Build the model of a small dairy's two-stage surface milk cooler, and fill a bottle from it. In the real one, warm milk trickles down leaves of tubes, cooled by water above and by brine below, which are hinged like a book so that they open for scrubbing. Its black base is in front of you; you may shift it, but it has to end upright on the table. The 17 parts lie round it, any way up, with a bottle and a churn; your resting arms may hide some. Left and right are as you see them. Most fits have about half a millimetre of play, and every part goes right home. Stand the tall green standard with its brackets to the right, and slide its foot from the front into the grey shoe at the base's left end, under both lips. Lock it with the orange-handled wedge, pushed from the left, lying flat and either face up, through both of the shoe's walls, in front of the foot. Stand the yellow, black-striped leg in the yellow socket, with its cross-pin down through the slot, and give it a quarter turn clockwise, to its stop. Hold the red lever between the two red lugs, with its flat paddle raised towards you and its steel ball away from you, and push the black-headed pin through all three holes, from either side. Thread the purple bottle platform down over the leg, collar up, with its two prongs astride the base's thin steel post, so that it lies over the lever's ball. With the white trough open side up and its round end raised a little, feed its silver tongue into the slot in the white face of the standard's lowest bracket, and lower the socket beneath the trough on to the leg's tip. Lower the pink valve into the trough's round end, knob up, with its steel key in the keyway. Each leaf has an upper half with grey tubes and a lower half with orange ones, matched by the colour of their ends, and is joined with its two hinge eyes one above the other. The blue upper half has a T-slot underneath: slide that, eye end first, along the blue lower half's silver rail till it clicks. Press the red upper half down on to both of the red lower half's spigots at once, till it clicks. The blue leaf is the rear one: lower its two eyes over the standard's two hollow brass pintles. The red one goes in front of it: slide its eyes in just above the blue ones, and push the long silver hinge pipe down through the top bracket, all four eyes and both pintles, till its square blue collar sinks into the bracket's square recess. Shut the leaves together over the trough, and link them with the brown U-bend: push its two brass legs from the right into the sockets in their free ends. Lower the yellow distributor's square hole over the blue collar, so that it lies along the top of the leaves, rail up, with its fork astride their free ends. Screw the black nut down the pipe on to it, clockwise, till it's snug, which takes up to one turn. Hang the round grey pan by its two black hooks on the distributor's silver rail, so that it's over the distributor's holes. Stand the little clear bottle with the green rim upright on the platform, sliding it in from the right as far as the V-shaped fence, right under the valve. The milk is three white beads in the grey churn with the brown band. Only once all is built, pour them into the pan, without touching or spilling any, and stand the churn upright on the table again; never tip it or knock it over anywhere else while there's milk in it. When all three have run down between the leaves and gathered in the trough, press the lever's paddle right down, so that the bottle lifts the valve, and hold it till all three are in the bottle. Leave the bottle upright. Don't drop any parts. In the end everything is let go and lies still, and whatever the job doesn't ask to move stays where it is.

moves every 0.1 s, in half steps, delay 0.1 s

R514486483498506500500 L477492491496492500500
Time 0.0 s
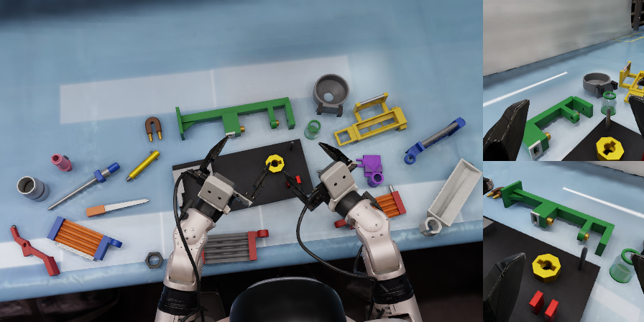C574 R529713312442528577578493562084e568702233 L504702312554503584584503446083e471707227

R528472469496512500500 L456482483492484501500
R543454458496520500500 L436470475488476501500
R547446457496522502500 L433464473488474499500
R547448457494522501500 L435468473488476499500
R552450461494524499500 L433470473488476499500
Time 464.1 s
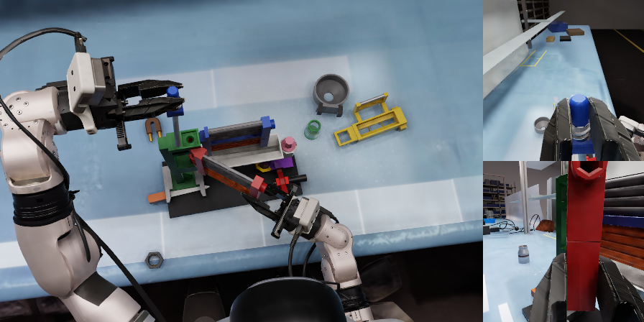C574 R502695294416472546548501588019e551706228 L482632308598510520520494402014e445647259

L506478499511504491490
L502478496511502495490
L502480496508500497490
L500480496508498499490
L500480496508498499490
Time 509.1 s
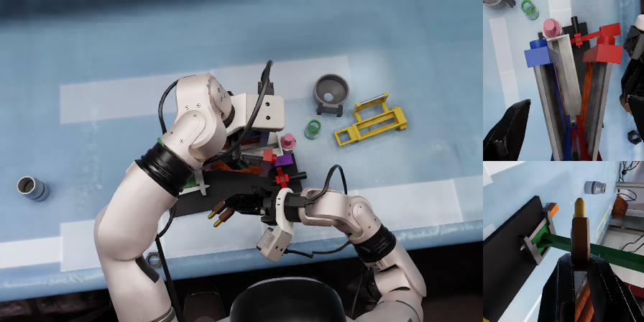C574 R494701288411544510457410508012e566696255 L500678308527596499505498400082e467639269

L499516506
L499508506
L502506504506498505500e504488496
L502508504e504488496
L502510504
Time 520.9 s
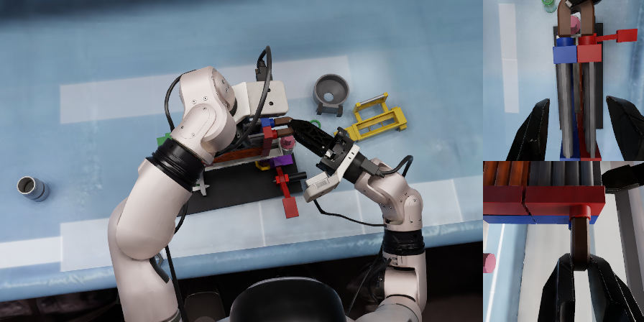C574 R520680318418498557503400500012e568697252 L500676312524597505520500402047e471637269

hold
hold
R498502498498498500516
R498502500498498500516
R498500500500498500512
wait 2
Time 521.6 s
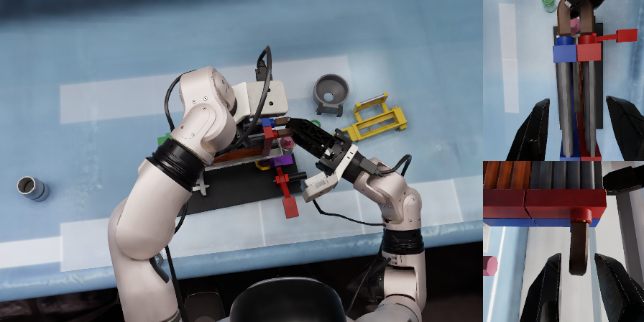C574 R520681318417499556503400501026e568697253 L500676312524597505520500402047e471637269

hold
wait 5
R515500492
R524500484
R528500481500502502500
R518498486
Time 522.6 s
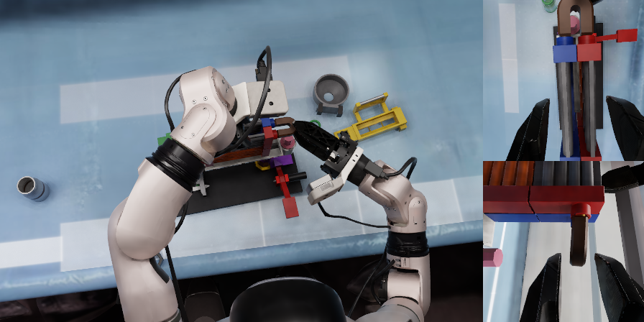C574 R523681317418498557503400501026e569696251 L500676312524597505520500402047e471637269

R515498488
R515500490
R517502488
R517500490
R515500490
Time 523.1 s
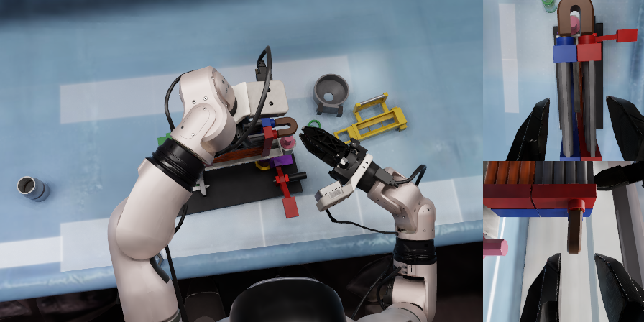C574 R526680314418497557504400501026e571696248 L500676312524597505520500402047e471637269

R515502490
R511502493
R506502497
R502502498
R502504498
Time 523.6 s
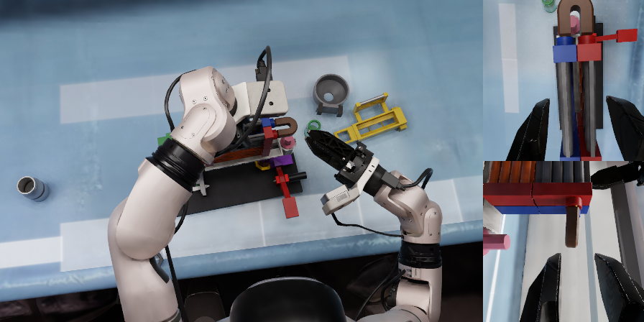C574 R528680313418497557504400500026e573696247 L500676312524597505520500402047e471637269

R502504498
R504504498
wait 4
R504520517493508491500
R510540533486516484500
R519556548478524478500
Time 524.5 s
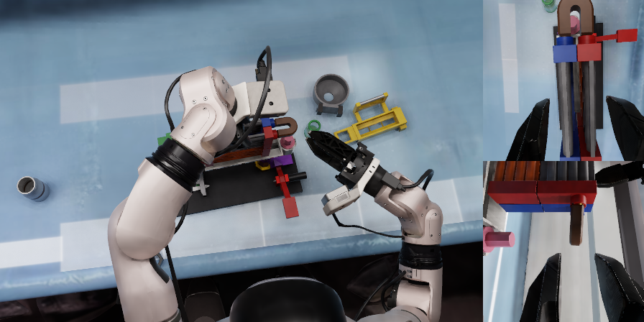C574 R529682314419501559501400503026e573696247 L500676312524597505520500402047e471637269

R523564551477524475500
R527564549477526473512
R531566548477528473512
R537562544477528471517
R540558541479528472511
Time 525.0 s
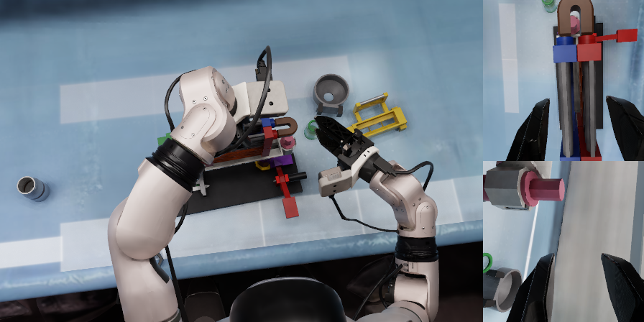C574 R534695324434525570485403520039e572696250 L500676312524597505520500402047e471637269

R546554537479530472515
R550552536481532472511
R553546532481532474516
R555542530483532474511
R559536527485532474515
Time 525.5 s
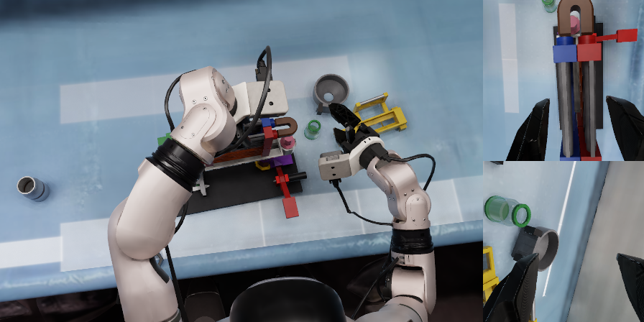C574 R545706331457548577473412540064e571695252 L500676312524597505520500402047e471637269

R562532525485532472511
R564526521487534472513
R564522519489534473508
R545512513494524481500
R537508512496520485500
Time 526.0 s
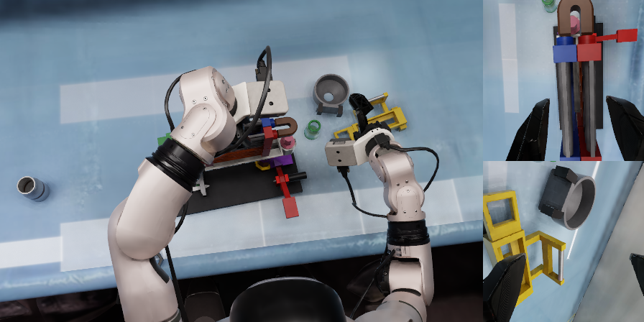C574 R558712335486561578470423556083e570694255 L500676312524597505520500402047e471637269

R535506512496518485500
R535504514498518486500
R529504511498516486500
R519502508499510490500
R511502509501506494500
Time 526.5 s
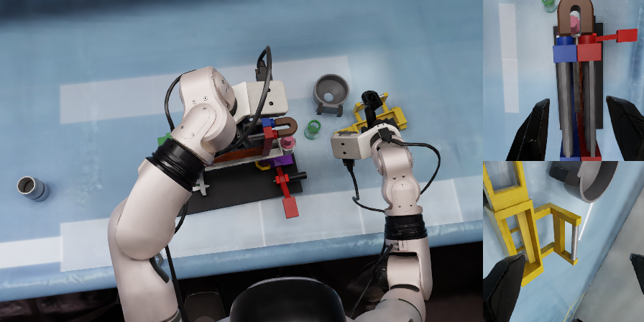C574 R565714337501565576471427562083e569693257 L500676312524597505520500402047e471637269

R507502513501504494500
R506502517503504494500
R506504517503504494500
R508506517501504494500
R504502515
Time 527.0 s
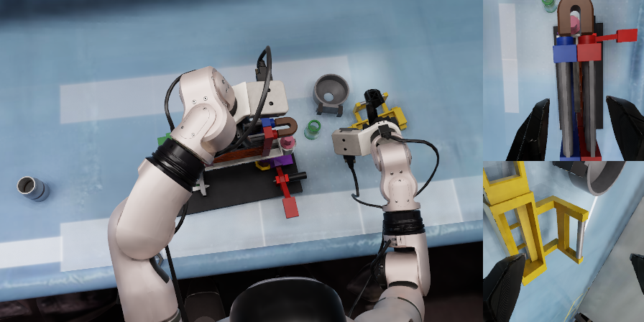C574 R567716339505565575472428564083e568692259 L500676312524597505520500402047e471637269

R501498510
R499496506
R497492506
R497492506
R497492506
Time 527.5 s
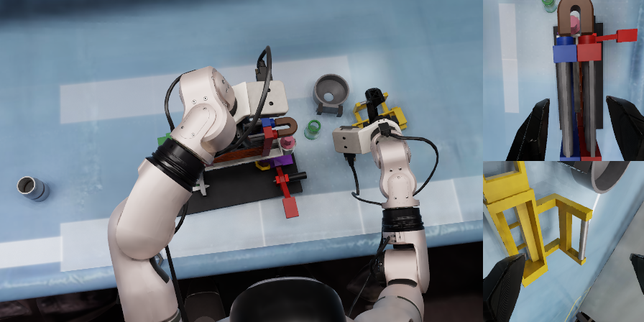C574 R567717339506566575472429565083e568692260 L500676312524597505520500402047e471637269

R497494506
R500496504
hold
hold
hold
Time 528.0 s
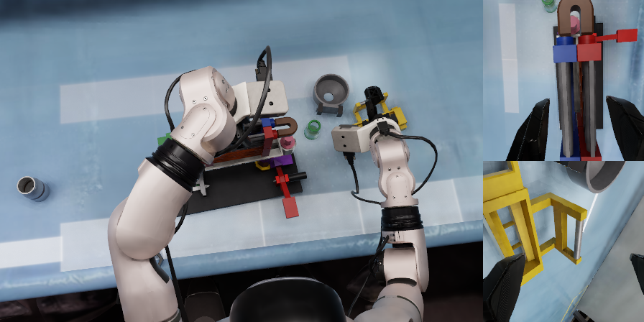C574 R567716340506565576471429564083e567691260 L500676312524597505520500402047e471637269

R501508510500500500460
R502516520500500500460
R504522521500500500460
R502524516498498500474
R501518512498498500486
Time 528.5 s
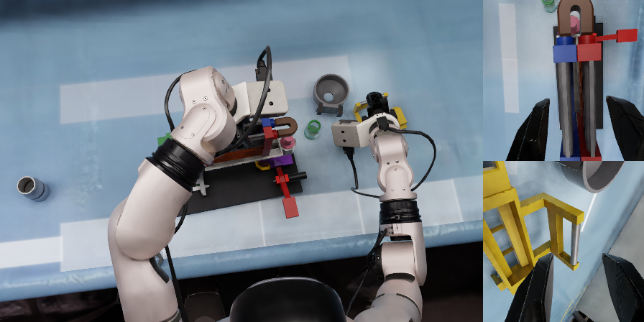C574 R568718344507564576471428563033e566690263 L500676312524597505520500402047e471637269

R501516512
R501514510
R499516510
R499514510
R499510506
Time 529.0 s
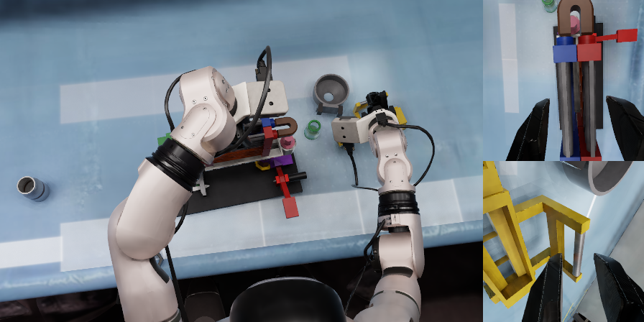C574 R568721346506565576471428563025e565688266 L500676312524597505520500402047e471637269

R498506502
R496502500
R496500502
hold
hold
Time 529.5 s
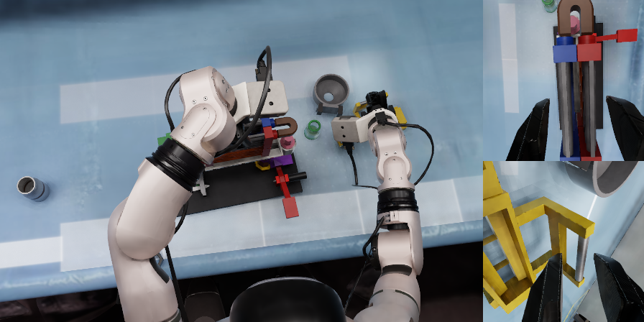C574 R568722347506565576471429564025e564688266 L500676312524597505520500402047e471637269

hold
R498500500500500500476
R498500500500500500476
R500500500500500500489
R502502500500500500494
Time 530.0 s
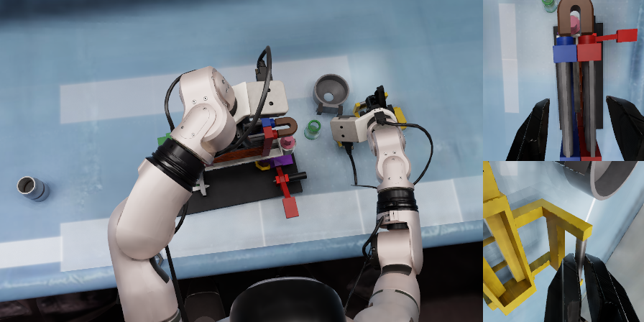C574 R568721347506565576470429563007e564687267 L500676312524597505520500402047e471637269

R502500500500500500494
R500502500500500500494
R500502498
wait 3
R500476500 L494476501501498492500
R500452500 L488452503502496482500
R500436500 L479418504505494470500
